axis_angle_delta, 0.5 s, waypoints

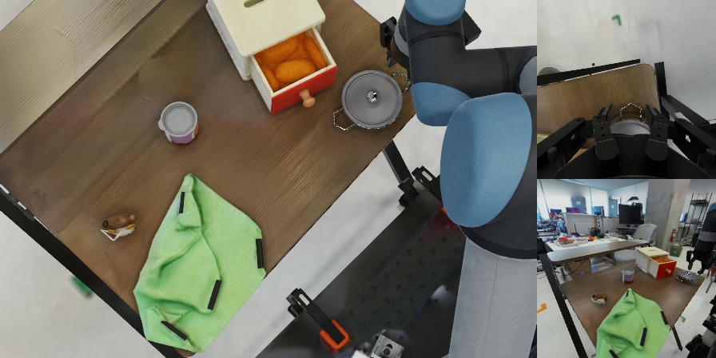R 506 -232 50, 1 -1 -100, -99 13 -1, 47. Camera 269 284 1438, 18 -16 -97, -67 -74 0

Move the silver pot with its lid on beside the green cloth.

position: -0.2 0.2 -1.7; rotation: 0.60 0.80 0.02 0.5; gripper: 4.7
